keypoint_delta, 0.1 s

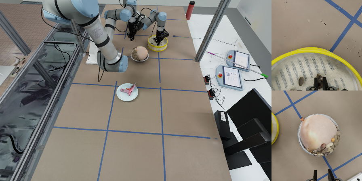R -32 784 1151, 0 100 0, -56 0 -83, 27. L 246 944 1294, 0 100 0, -86 0 -52, 15. Camera 995, 0 82 58, 100 0 0

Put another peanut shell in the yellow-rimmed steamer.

R500500500502500504497500496 L500488501511500508486500493
